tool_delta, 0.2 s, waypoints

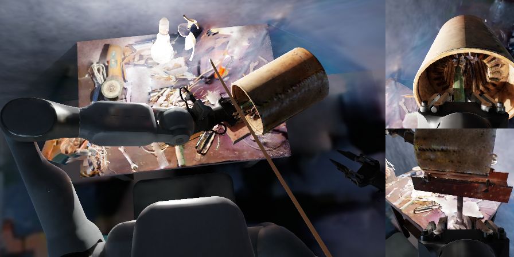R 453 1004 158, -62 53 58, 68 0 73, 39. L 184 961 320, 80 44 40, 53 -21 -82, 21. Camera 1339, 0 97 24, 100 0 0

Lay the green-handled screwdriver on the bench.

R500500500500500500501 L502499500500501499479
